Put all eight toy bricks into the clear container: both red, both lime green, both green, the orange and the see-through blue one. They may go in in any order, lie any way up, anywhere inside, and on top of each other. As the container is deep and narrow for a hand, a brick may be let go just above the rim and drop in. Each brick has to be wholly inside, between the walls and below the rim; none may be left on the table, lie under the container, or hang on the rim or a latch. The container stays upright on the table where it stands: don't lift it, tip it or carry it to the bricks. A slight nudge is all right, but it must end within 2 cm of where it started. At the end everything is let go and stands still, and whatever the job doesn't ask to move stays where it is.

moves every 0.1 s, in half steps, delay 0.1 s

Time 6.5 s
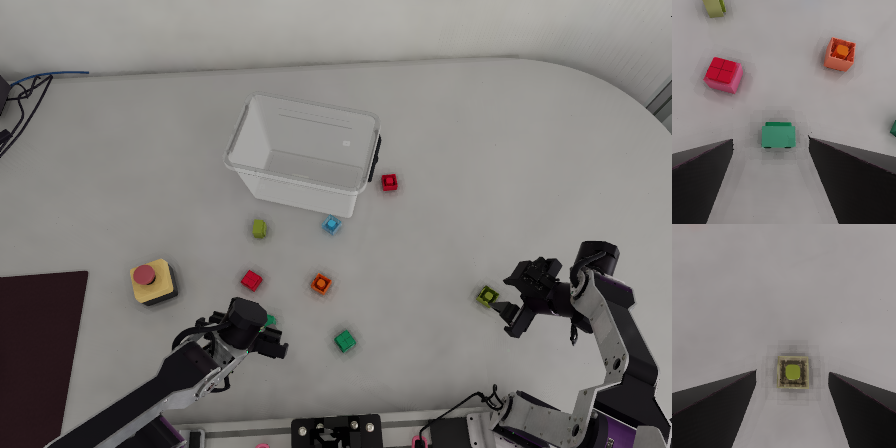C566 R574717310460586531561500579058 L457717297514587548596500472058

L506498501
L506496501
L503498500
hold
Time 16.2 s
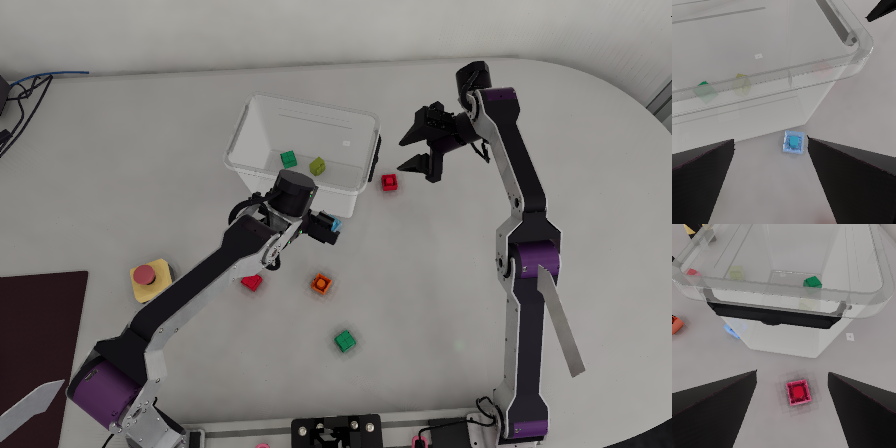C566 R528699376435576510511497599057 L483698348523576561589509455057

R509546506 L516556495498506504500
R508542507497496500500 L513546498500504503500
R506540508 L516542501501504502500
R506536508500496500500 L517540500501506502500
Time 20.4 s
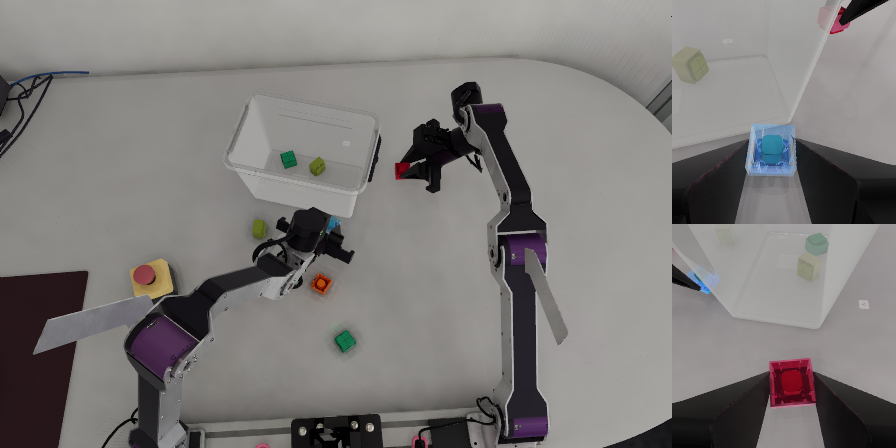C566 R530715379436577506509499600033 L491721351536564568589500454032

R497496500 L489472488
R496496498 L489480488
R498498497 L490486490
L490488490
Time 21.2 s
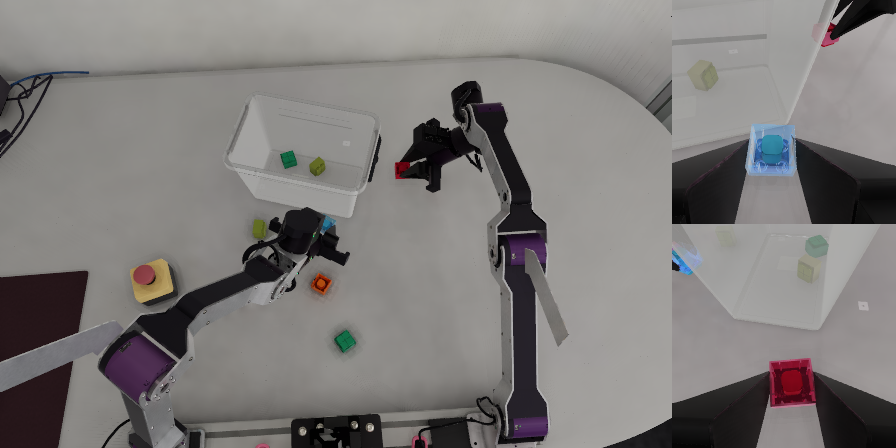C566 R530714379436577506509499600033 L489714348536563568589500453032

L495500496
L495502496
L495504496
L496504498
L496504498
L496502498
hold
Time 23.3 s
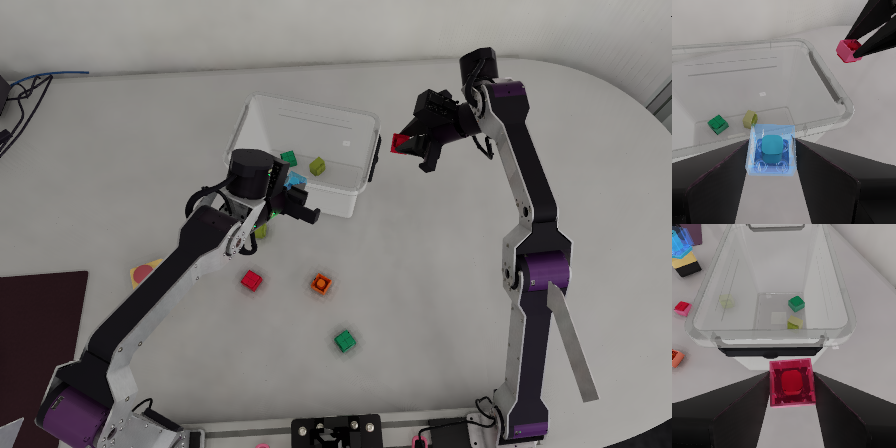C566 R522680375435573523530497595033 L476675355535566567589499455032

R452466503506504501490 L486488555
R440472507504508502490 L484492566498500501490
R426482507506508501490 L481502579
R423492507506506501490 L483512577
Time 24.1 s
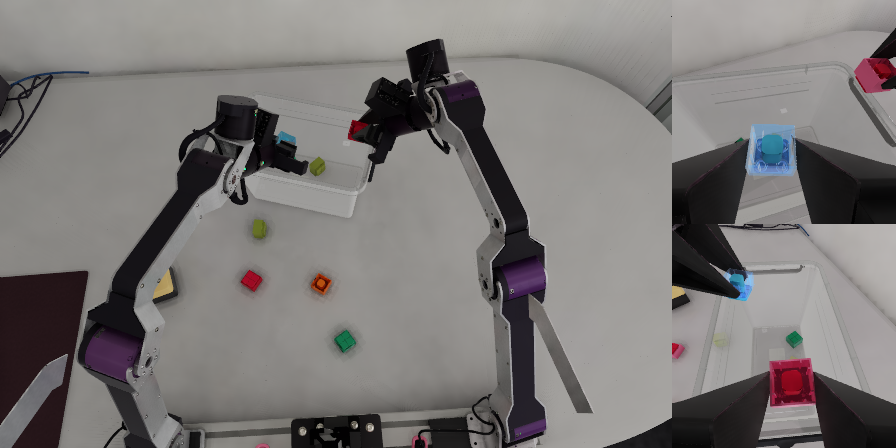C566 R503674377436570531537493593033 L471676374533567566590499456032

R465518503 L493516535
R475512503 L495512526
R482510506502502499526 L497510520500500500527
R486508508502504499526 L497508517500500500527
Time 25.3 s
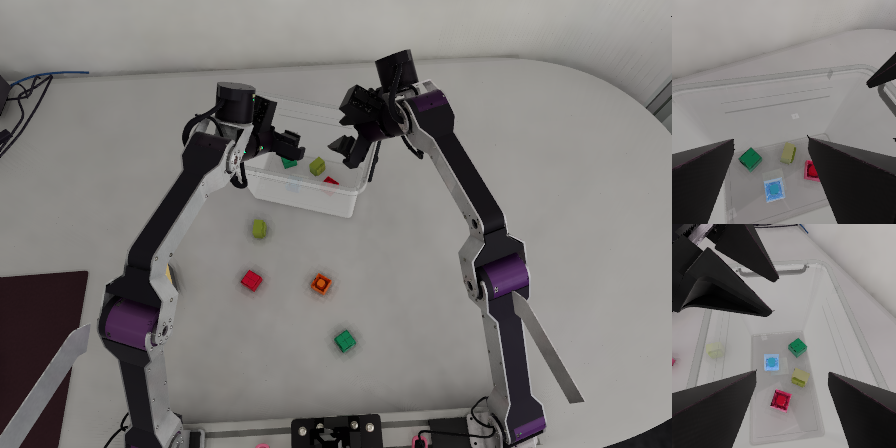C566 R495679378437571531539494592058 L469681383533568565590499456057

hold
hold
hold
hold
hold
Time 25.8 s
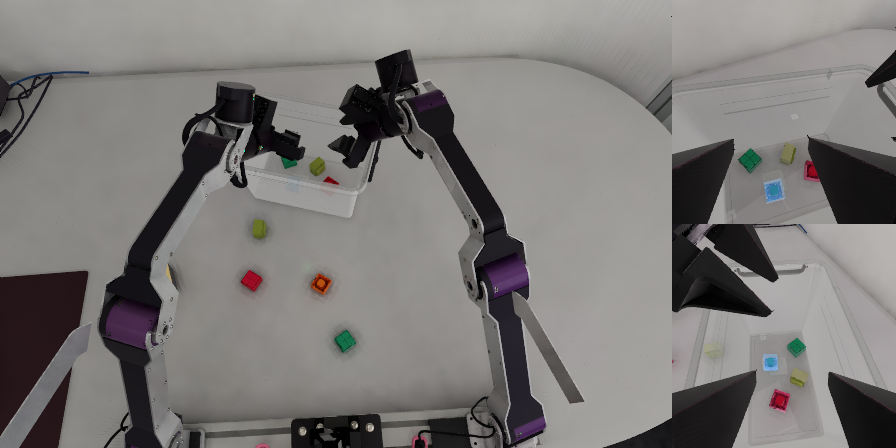C566 R495679378437571532539493592058 L469681383534568565589499455057

hold
R497494475500502500500 L492492476498500504500
R493488450 L484484455495500506500
R489482428499502498500 L478480434493500508500
R491476424502504499500 L476480431493500508500
R492484422 L475492426492502509500
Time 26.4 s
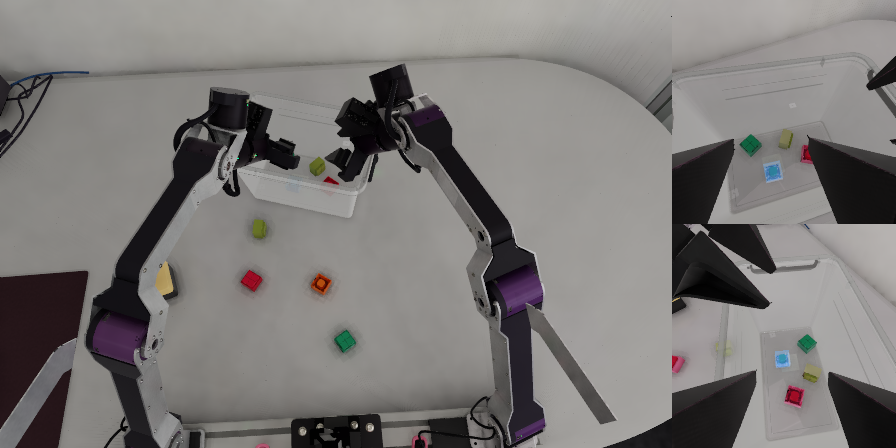C566 R493679368439572534542494590058 L466678373532572562589500455057

R495490419500502497500 L475500426490502510500
R496498421 L475510426489500508500
R495502422499502498500 L477514428490500507500
R497510422499504498500 L477522428490502510500
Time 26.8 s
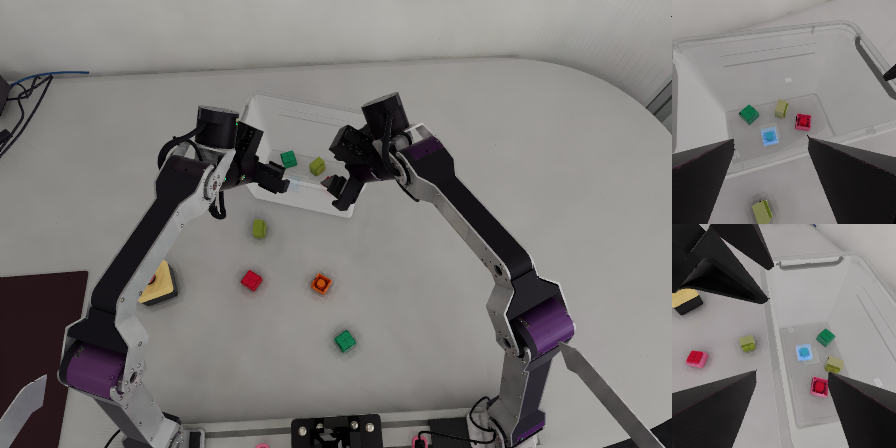C566 R492679354441573535544493589058 L462680360529577556588501453057

R499516424 L475528429490502510500
R498524427499502498500 L477534432489502508500
R499530428497504500500 L478538434489502508500
R499536431497502500500 L478542437489502508500
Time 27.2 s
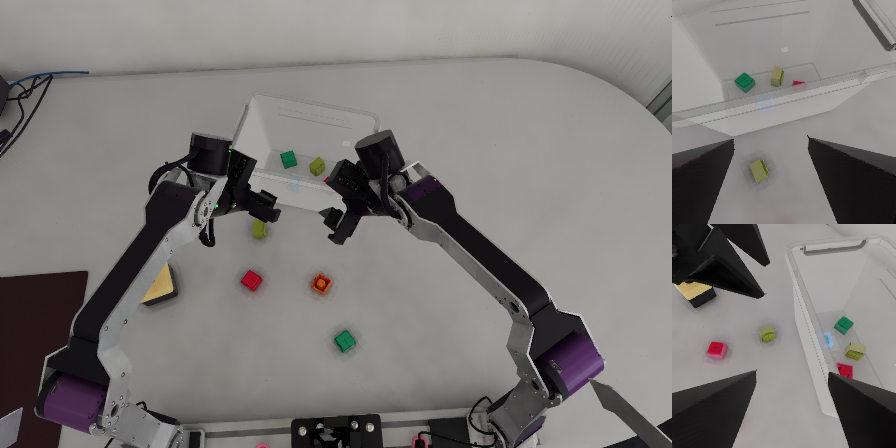C566 R491683341443574536547494588058 L458686348526583550587502452057

R500540436497502500500 L479546438488502507500
R500548440496504498500 L479548441489502506500
R500552443 L478550444489502506500
R501556447496502498500 L481552447489500506500
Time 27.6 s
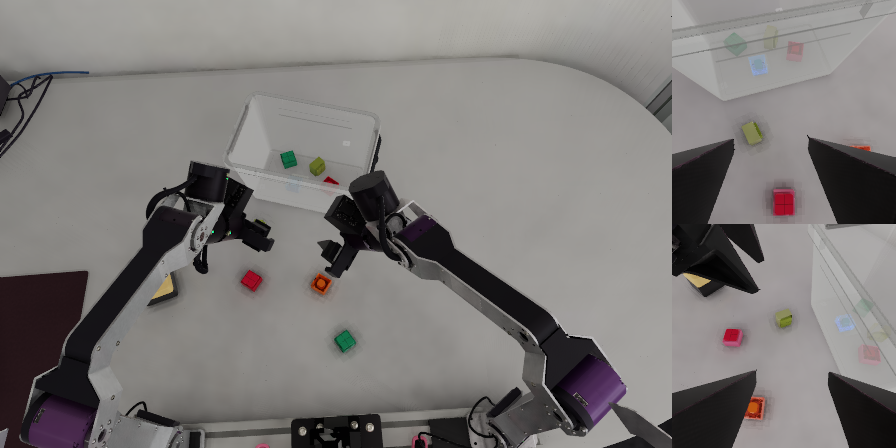C566 R491692330444575536550495587058 L454695337523587543586502450057

R502560452 L482554449488500507500
R501564457496502498500 L483558450488502507500
R499564461494504499500 L483556453489502506500
R499544476 L487538470494502505500
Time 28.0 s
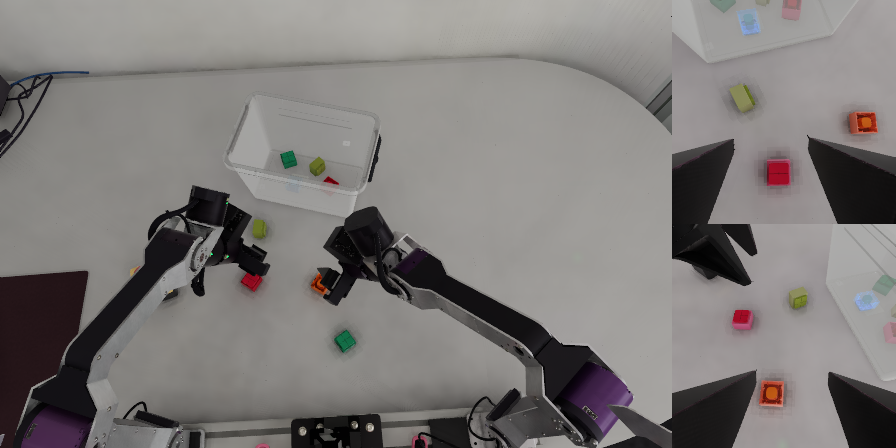C566 R490703322445575536552497585058 L452705329521591536586501448057

R500538480 L488532474495500504500
R499538486497502500500 L491532477495500504500
R500542483 L490534473492500503500
R502538486 L492530479
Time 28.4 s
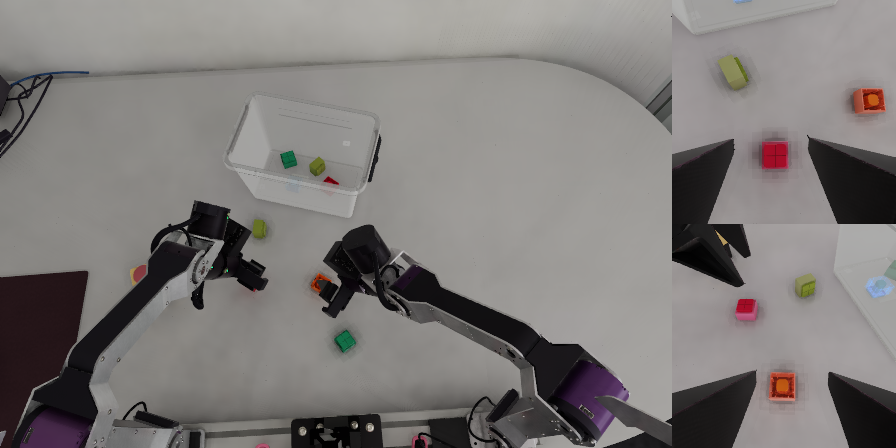C566 R490709319445575536553498585058 L450710324520592532585500448057

R500528490 L493524483
R501522492 L492520486497500502500
R501520494497502500500 L493518488
R501520494 L494516489497500502500
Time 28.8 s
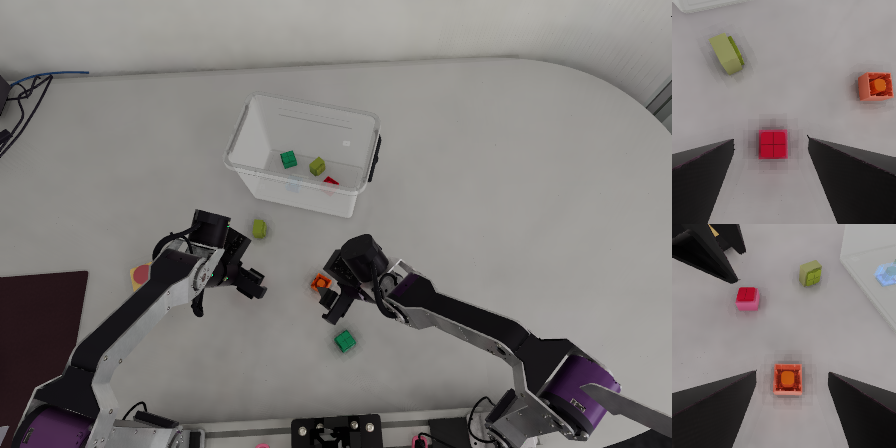C566 R490713318445576536554499584058 L449714322520593531585500448057

R499520496 L496516488
R498518494 L494518489497500502500
R499516496 L496516491
R500510497 L497512492
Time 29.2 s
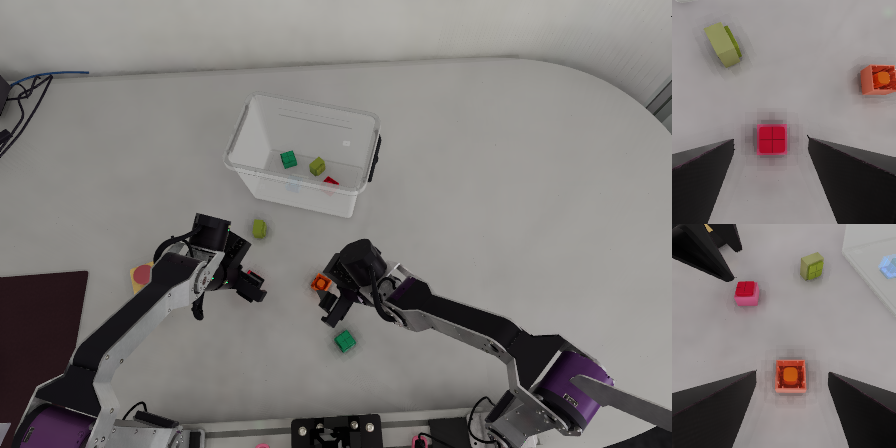C566 R490716317445576536554499584058 L449716321519593530585499447057

R502506499 L496506495
L498504497
L498504497
L498504497
hold
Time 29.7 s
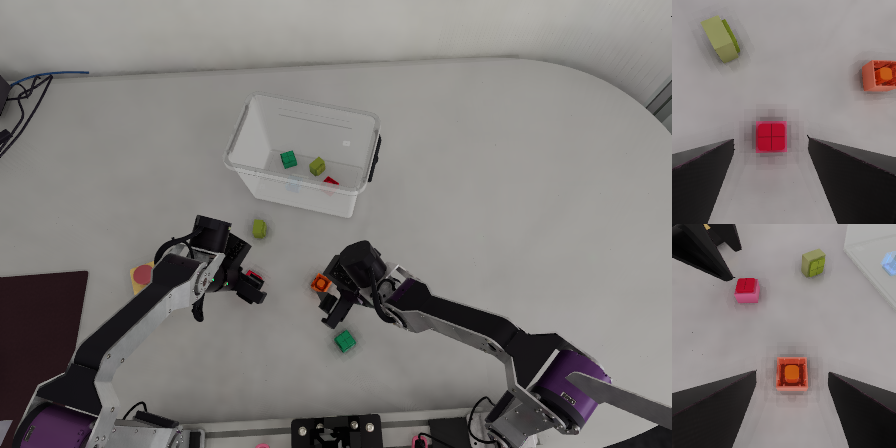C566 R490717317446576536554499584058 L449717320519594529585499447057

hold
hold
hold
R491522504499500498494 L504524505500502500495
R483546510499500498494 L506548508500502500494
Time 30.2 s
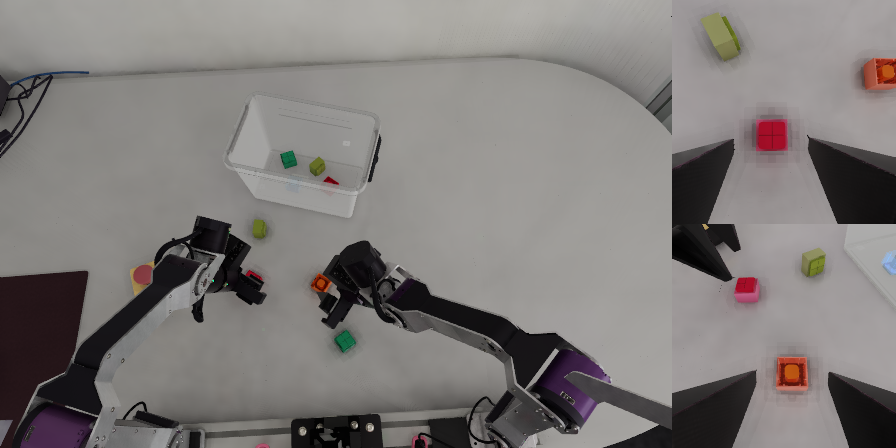C566 R490717317446576536554499584057 L449717321519594530585500447056

R480556510497500500495 L505558504496500501495
R482552509 L504554499
R485536506 L506538501
R488526504 L504530499
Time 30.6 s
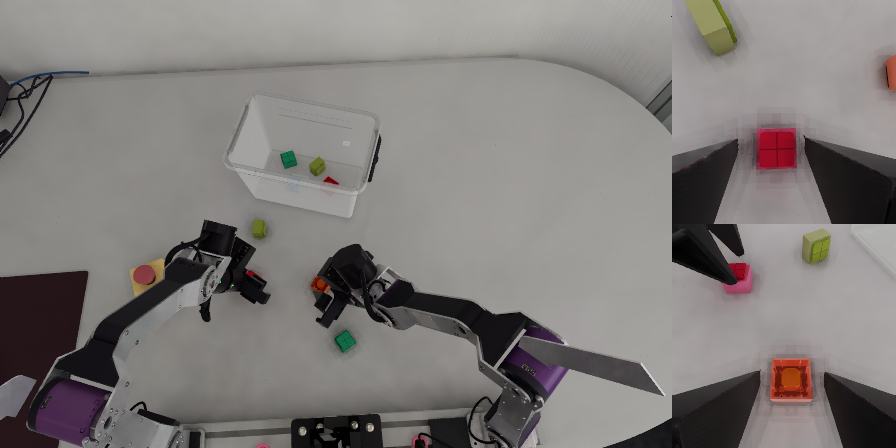C566 R487726319446576535554500584051 L449726323519594530585500447051

R491512504500500500460 L504516499498500501460
R494504502500500500460 L503508498498500501460
R496494501500500500471 L503500498499502498471
R500490500500500500478 L502496496499500498477
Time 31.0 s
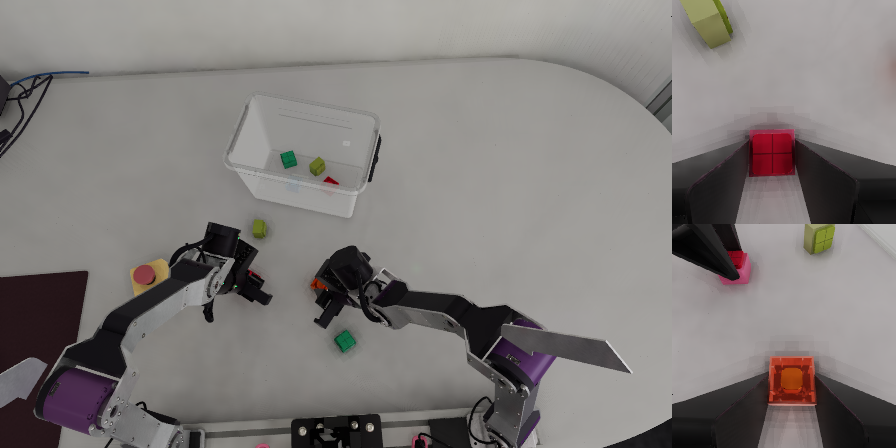C566 R486729319446577535554500584031 L449729323518594529585500447031

R506472495501500502478 L500478493500500500477
R513458490500500500478 L498460491500500500477
R522428486 L496430491
R530410483 L494410492
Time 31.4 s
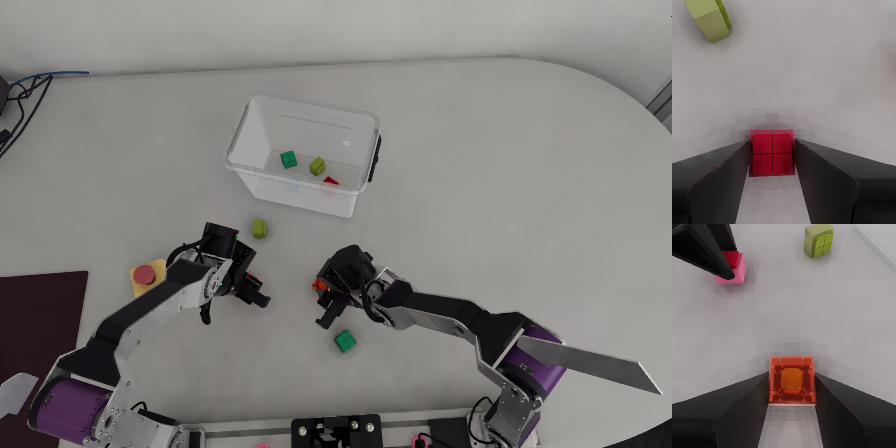C566 R488723317447578534554500584031 L448724319517595526585499447031

R518432491 L498432501506502498490
R507464500 L502464509506500498490
R502492499 L500490503
L498496501
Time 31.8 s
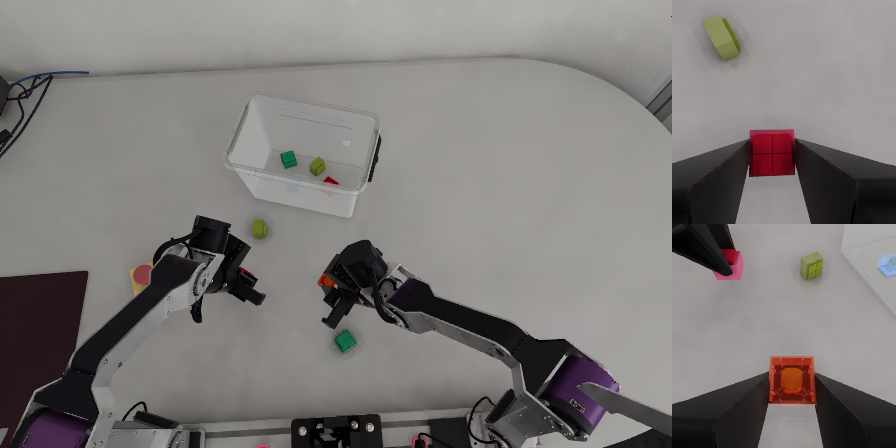C566 R490714316446576536555499584031 L448716319518594529585500447031

L500496503
hold
hold
hold
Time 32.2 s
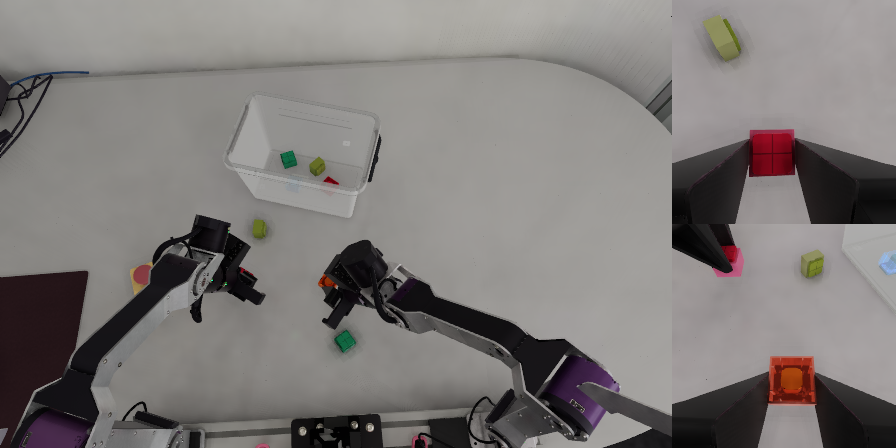C566 R491715316446577535555500584031 L448715320518594529585500447031

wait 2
R501474514 L505472516502500496490
R501446529 L511444534504500495490
R497420547504504502490 L517422557508498494490
R495410554505504504490 L519416566510498493490
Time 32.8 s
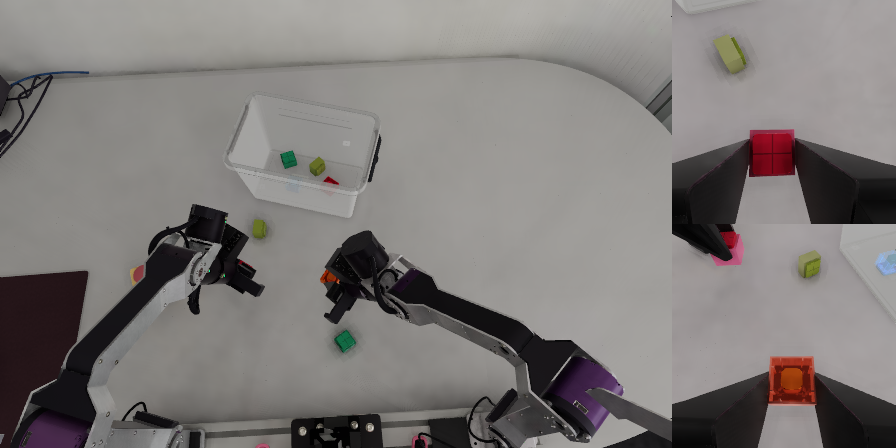C566 R492708319448579534555500584031 L449707325519593531585499448031

R496414558504502505490 L520420567510498493490
R498416561504504505490 L520422570510496493490
R499420566504504502490 L522426573508498491490
R499426566 L523430578507498492490
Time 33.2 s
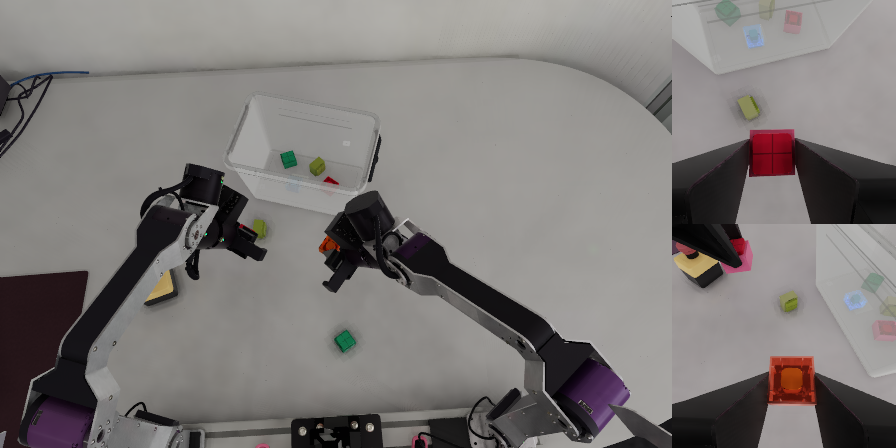C566 R492693330447577536556500583031 L453691337523590536586498449031

R500432570501504502490 L523440578507496492490
R500436574 L524448577507496492490
R500444574 L521458572507498492490
R500454574501504502490 L520466570508498494490
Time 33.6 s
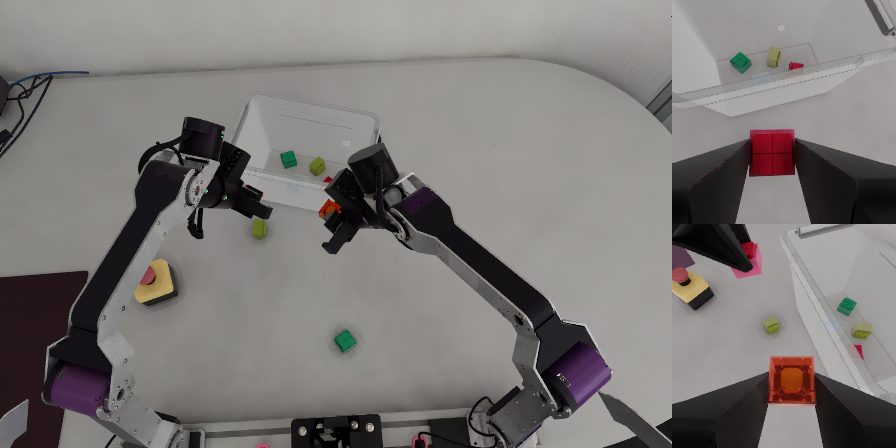C566 R492681342447577536557500582031 L457680351526587541587497450031

R500474550 L513482545
R501480552 L514488547502498496490
R502480560 L518486559504498495490
R504486579500504500490 L525490574505498494490
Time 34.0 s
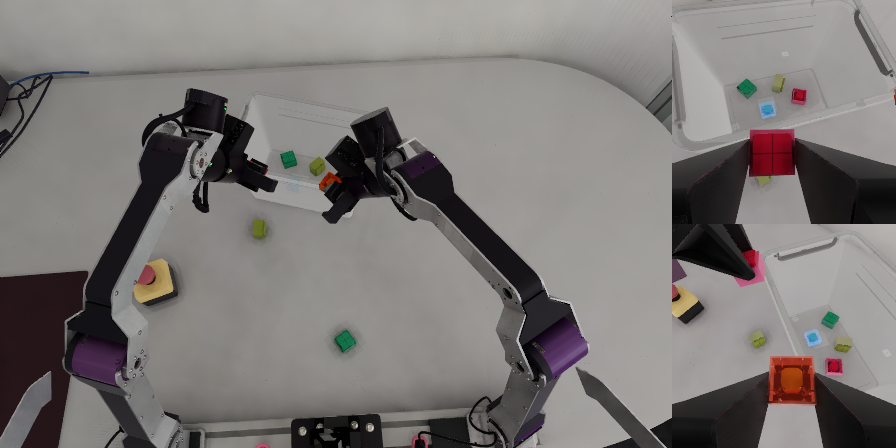C566 R493675352448577537557500582031 L460675361528585545587497452031

R503496578 L523500572505498494490
R499504553 L516508548
R499512543 L513516540500498497490
R500514540500502500490 L513518538500498497490
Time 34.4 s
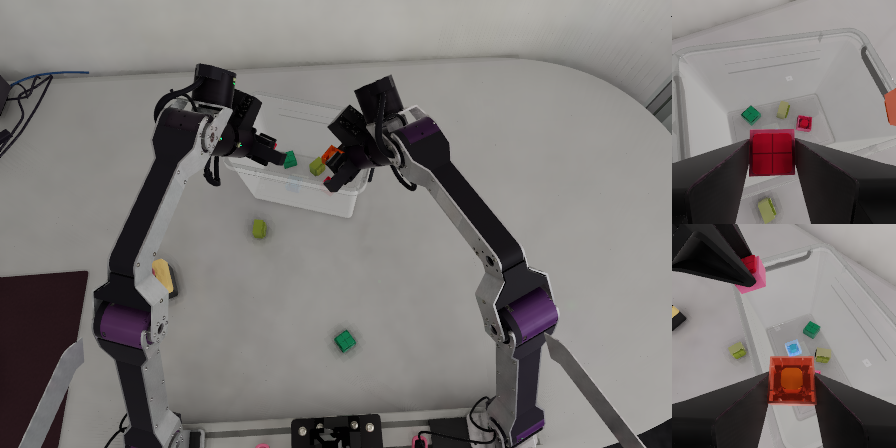C566 R493675363448577537559500581031 L462675372530583548588496453031

R503514540 L513514538502500496490
R502514533 L513516530
R501510524 L508512524500500497490
R499510518500500500528 L507512520502498496528
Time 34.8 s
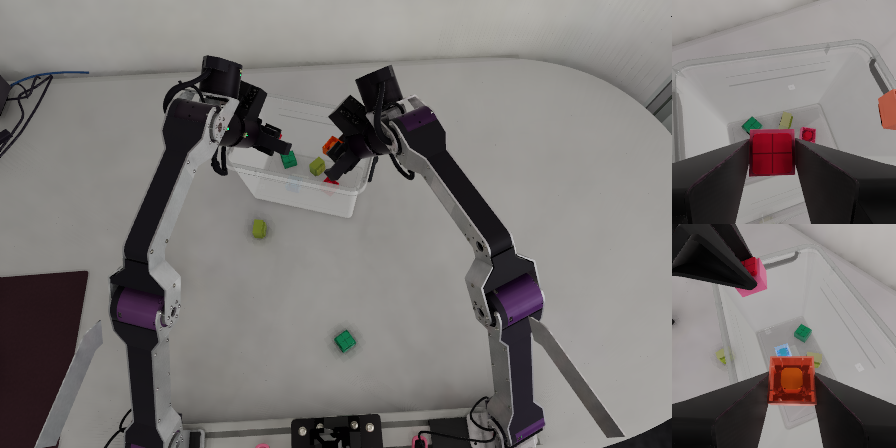C566 R494677369449577538560500580031 L464677378531582549588495453031

R499510516500500500528 L506512515502498496527
R501510514500502500521 L505512514500500497521
R501510514 L507512512
R501510514 L505514514
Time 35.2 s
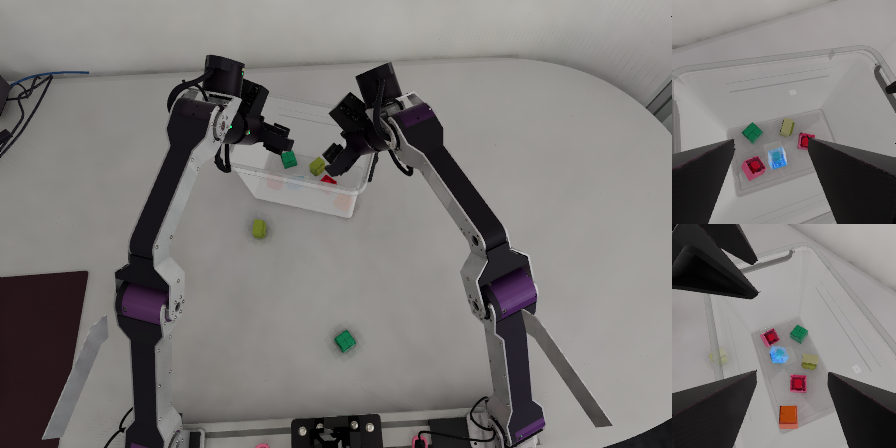C566 R494679372449577538560500580057 L465678380531581550588494453057

R501508514 L506512511
R500504510 L505508506
R498500504 L504504502
hold
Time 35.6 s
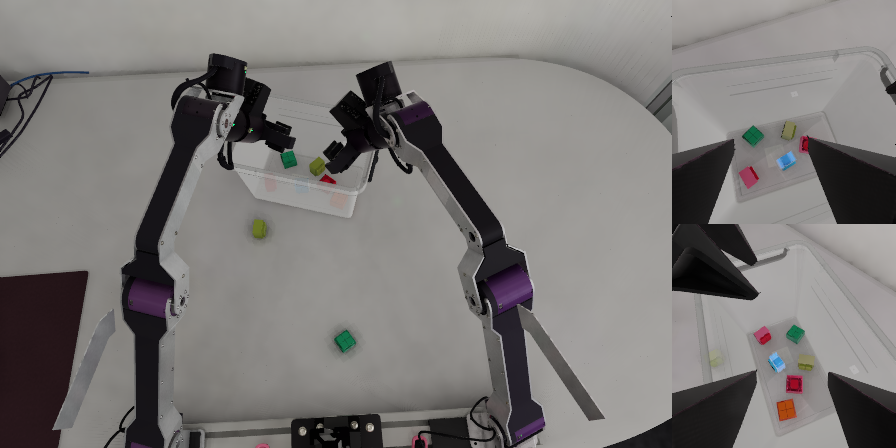C566 R494680373449577538560500580057 L465679382531581550588494453057

hold
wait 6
R502496476498502497500 L495496484501496502500
R503490450495504494500 L490490470501492502500
R500488430493504490500 L483484457501490504500
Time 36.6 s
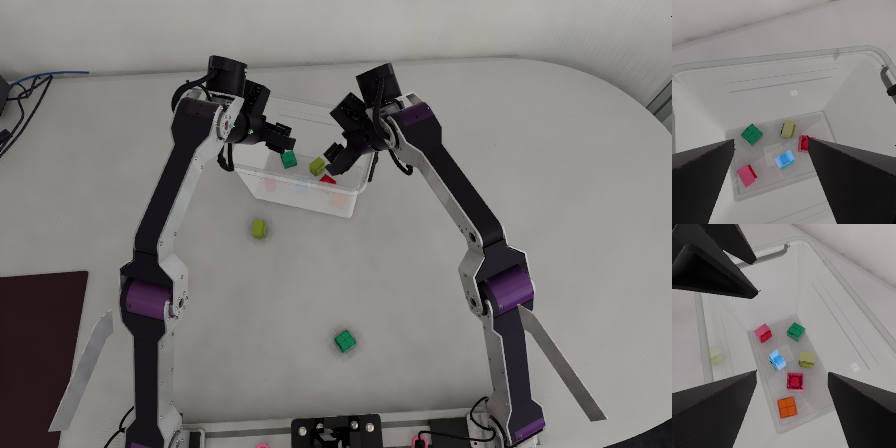C566 R495681370451579537561500579057 L464680380530581549590493456057

R499482421492504489500 L485480456501490504500
R501490420489506488500 L488486454501490504500
R503496420489506488500 L488490454499490506500
R505504422490506487500 L487496452499490506500
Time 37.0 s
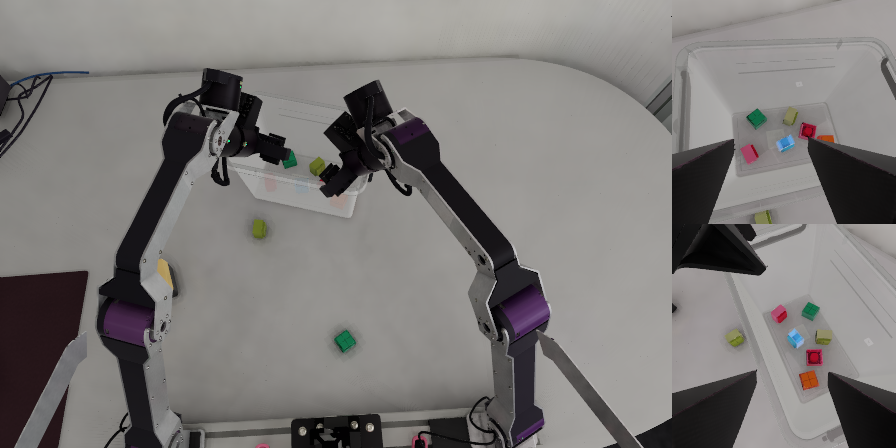C566 R495679356459585534564501576057 L461678372524583551593495463057

R505508422490506487500 L487498455501492504500
R503512420489506488500 L487504455501492504500
R505516422489506488500 L485508456499490506500
R506520424489506488500 L488514457499490506500
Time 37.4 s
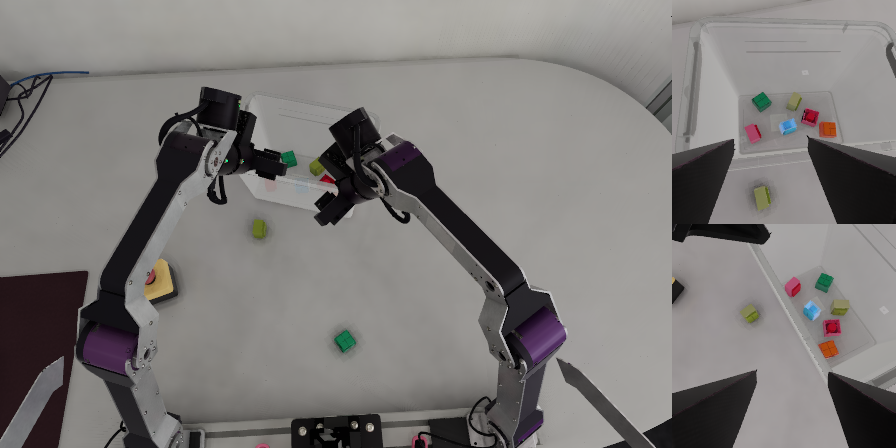C566 R495681342467590530568501573057 L458679364519584552595497470057

R506524424489504488500 L487518460500492503500
R505528426490504487500 L489524461500492503500
R507530428490506487500 L487528465500492503500
R507534428489506488500 L489534468498492504500
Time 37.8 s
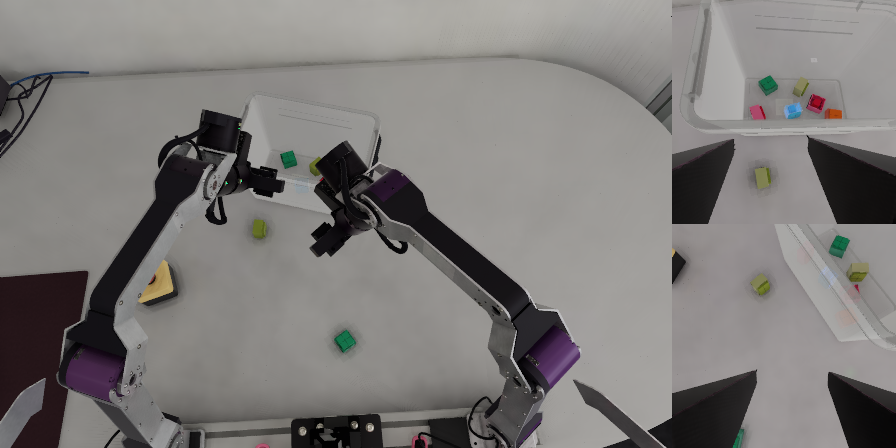C566 R496686329475594525572500570057 L456683357515584552597498476057

R508536430489506488500 L489536471498492504500
R507540432489506488500 L491540474500492503500
R507542432489504488500 L492540476500492503500
R508544434489504488500 L492542479498494504500
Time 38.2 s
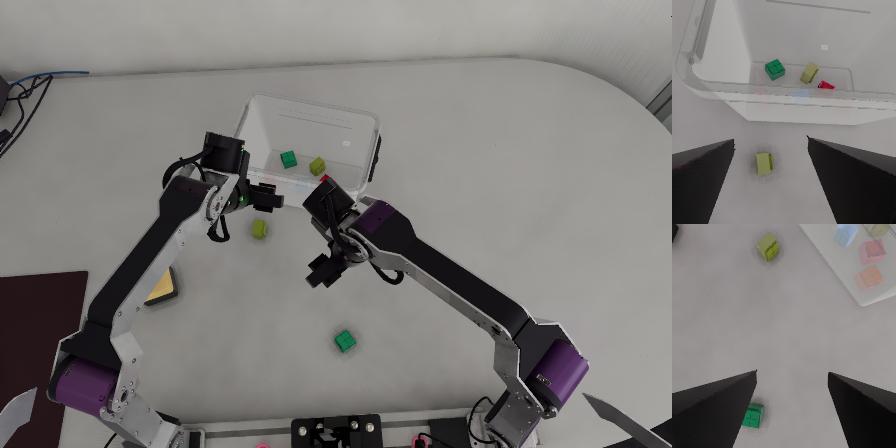C566 R497693316483597518575501566057 L454691353511585552598499482057

R508546437489506488500 L493542480498494504500
R506548438489506488500 L494544485498494501500
R506550441489504488500 L495546486498494501500
R506550444489504488500 L493546488498494501500
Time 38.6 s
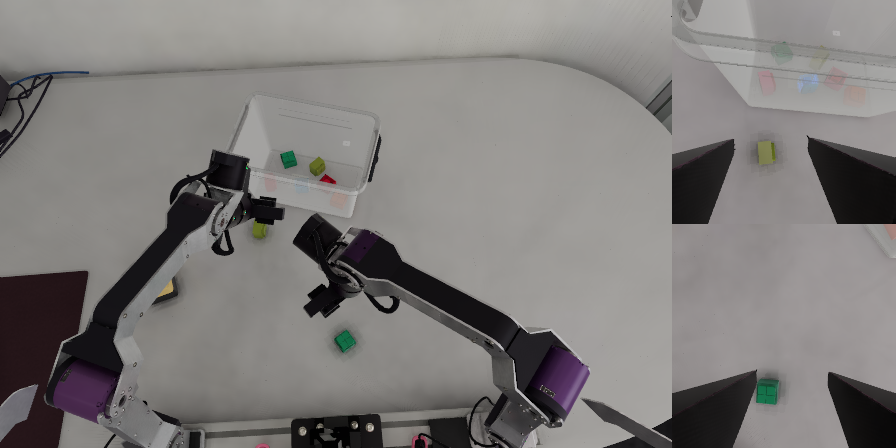C566 R498702304491599511578500563057 L453698350508586551599499486057

R505550446489506488500 L493546488497494502500
R504534465494502492500 L496532491
R506532471495502494500 L496538495
R504532472495504496500 L498540497501498502500
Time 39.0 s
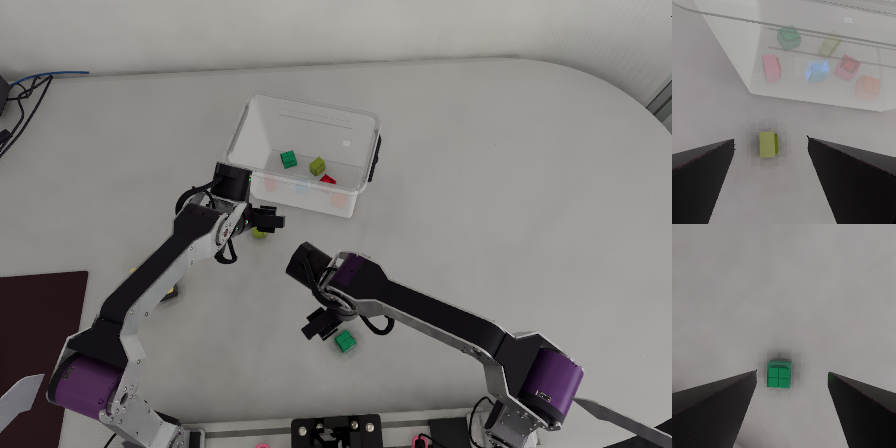C566 R498708297495600507580500560057 L452704349507586551599499489057

R506534471494502495500 L494546492
R504528475494502495500 L494540492497496502500
R503522480496502495500 L496530495
R503518483 L498524497
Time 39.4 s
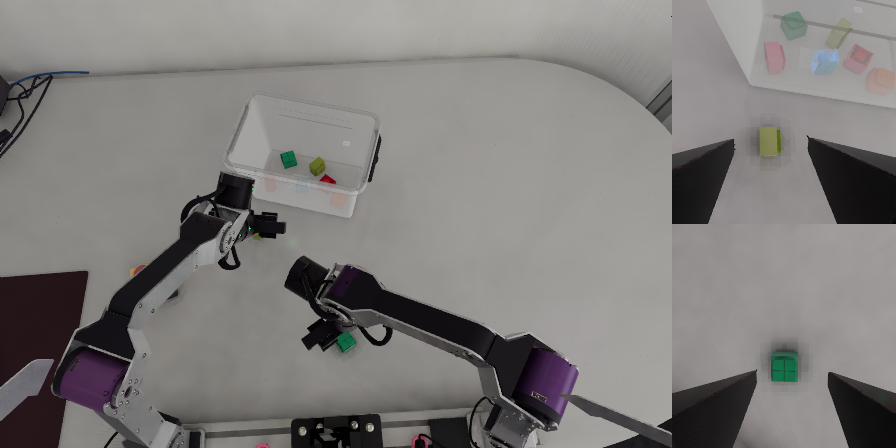C566 R499713293498600504581499559057 L452711348506586550600498491057

R502516486498500497500 L498522497
R503516488 L498520497
R502516489496502498500 L496520498
R502516486 L496520498
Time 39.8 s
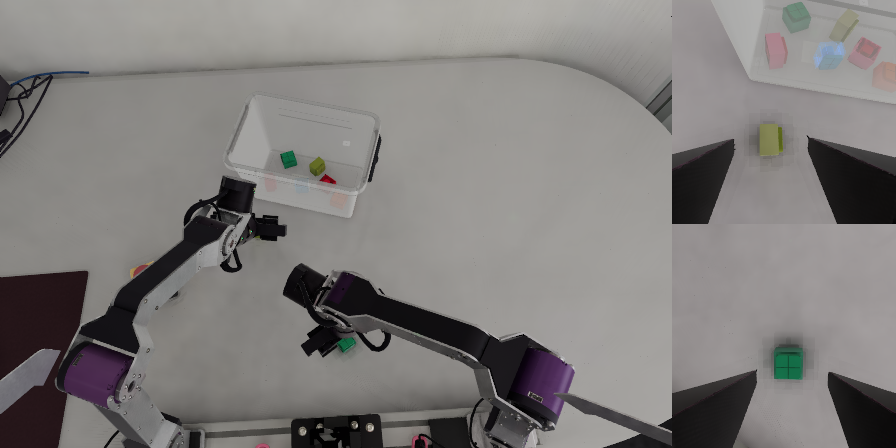C566 R499715291500600502581499558057 L452714348506586550600498491057

R502514489498502497500 L496518498
R501508492 L496512498
R502506496 L496506498
hold
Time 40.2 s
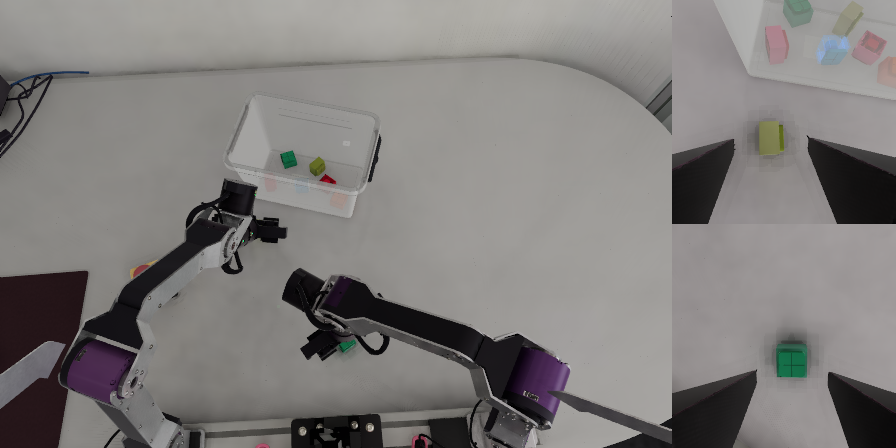C566 R499717290501600501582499558057 L452716348506587550600499491057

hold
hold
hold
hold
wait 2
